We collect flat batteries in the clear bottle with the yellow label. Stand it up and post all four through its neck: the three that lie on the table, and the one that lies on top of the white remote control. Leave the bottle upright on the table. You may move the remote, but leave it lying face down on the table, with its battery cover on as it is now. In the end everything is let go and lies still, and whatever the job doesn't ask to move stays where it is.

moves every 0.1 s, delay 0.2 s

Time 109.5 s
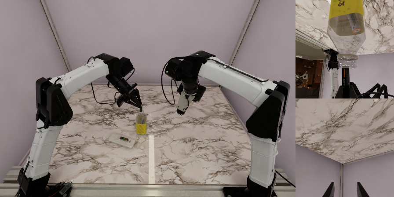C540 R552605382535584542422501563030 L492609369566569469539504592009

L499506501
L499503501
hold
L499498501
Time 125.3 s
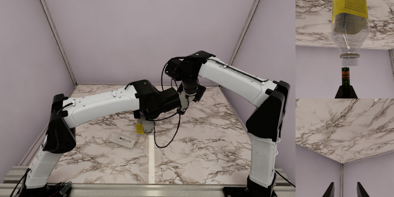C540 R552605382535584542422501563030 L494608369483564575403501477009

L493488505506500503492
L494488503505499501492
L496488502504499500492
L497491501
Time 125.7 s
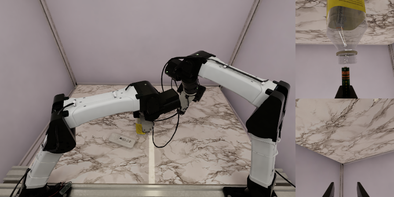C540 R552605382535584542422501563030 L492607370480559578403497478009

L498494500
L499498499
hold
hold
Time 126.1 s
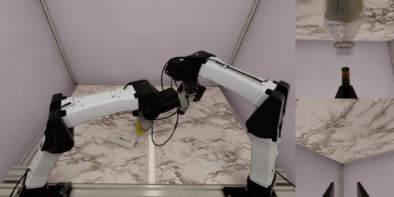C540 R552605382535584542422501563030 L492605371480557580403498477009

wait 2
L501502499
L502503498
L501505498
L501507498
L501509498
L501510498
L502510499
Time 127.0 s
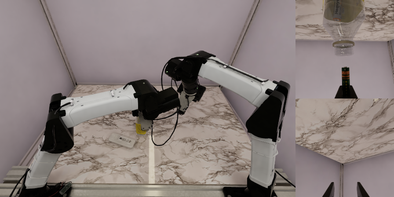C540 R552605382535584542422501563030 L491606370480557579403497477009

L503510499
L503510499
L503510499
L503510499
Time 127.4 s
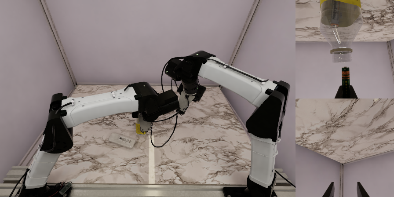C540 R552605382535584542422501563030 L491608370479557579403496477009

L503510499
L503510499
L503511499
L503509499
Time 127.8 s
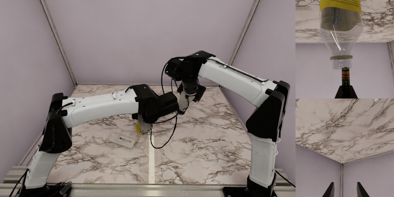C540 R552605382535584542422501563030 L491610370479557579403496477009

L503506499
L503504499
L503504499
L503504498
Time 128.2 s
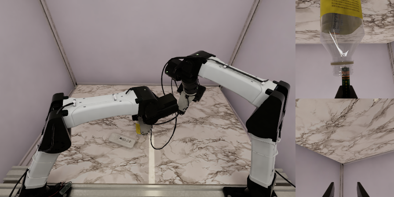C540 R552605382535584542422501563030 L491611370479557579403497477009

L502504498
L502503498
L502503499
hold
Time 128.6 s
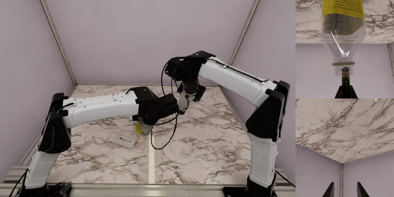C540 R552605382535584542422501563030 L491612370480557579403497477009

hold
hold
hold
L500501500499500500522
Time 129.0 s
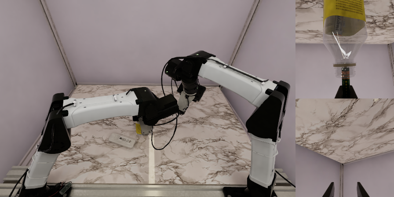C540 R552605382535584542422501563030 L492612370480557579403498477009

L500501500499500500522
L500501500499500500519
hold
hold
hold
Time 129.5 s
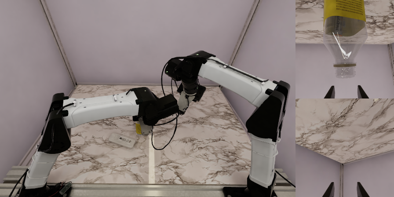C540 R552605382535584542422501563030 L492612370480558579403498477030

L499495495499499500500
L498491489498499499500
L491486484496497498500
L483486481493495499500
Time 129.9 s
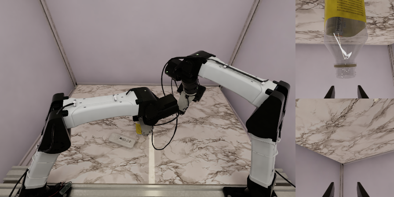C540 R552605382535584542422501563030 L492611370481558579403500476030

L473487483491493499500
L468486486491492498500
L472489490493493498500
L474492493494494498500
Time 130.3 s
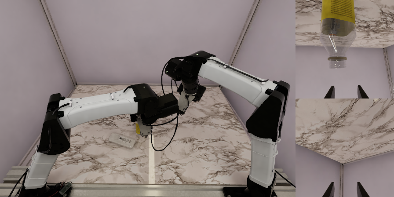C540 R552605382535584542422501563030 L488608365478564574404499472030

L474499497494494500500
L474504500493494501500
L476504501494495502500
L482503501495496502500
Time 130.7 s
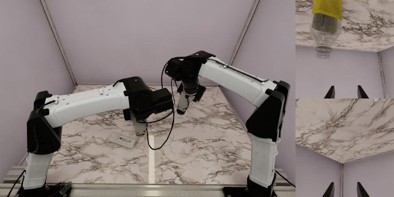C540 R552605382535584542422501563030 L482605362478568570405502468030

L484503500496496501500
L485503500496496501500
L483503501495495501500
L482502501495495501500
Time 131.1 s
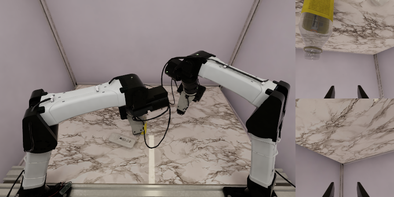C540 R552605382535584542422501563030 L480605362477570567406501466030

L482502501495495501500
L485502500496497501500
L488502500497498502500
L490502500498498502500
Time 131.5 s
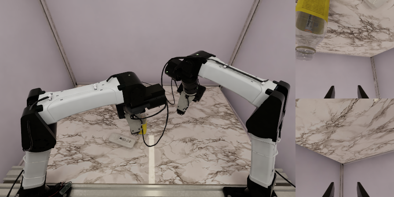C540 R552605382535584542422501563030 L477605363475573564407502463030

L492502501498498502500
L493503502498498502500
L493503502498499502500
L494502502
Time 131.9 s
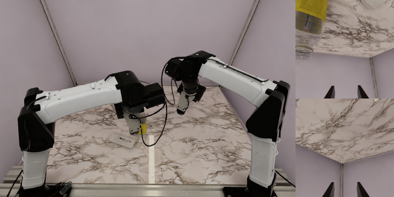C540 R552605382535584542422501563030 L476605362475573563407501462030

L496502501
L498501500
L499501499
hold
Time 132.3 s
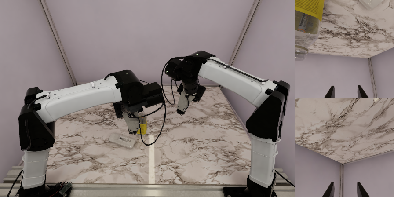C540 R552605382535584542422501563030 L475606363474574562408500461030

hold
hold
hold
hold
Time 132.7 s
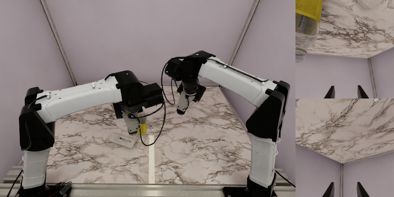C540 R552605382535584542422501563030 L474606363473574562408499461030

hold
hold
hold
hold
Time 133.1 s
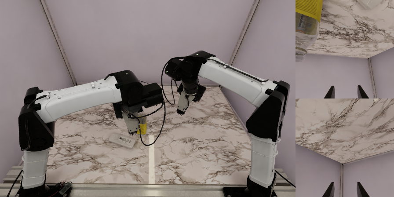C540 R552605382535584542422501563030 L474606363473574562408500461030

hold
hold
hold
hold
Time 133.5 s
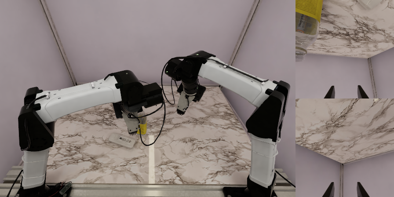C540 R552605382535584542422501563030 L474606363473574562408500461030

hold
hold
hold
hold
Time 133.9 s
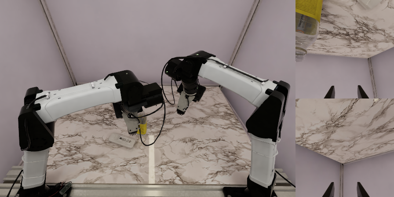C540 R552605382535584542422501563030 L474606363473574562408499461030

done
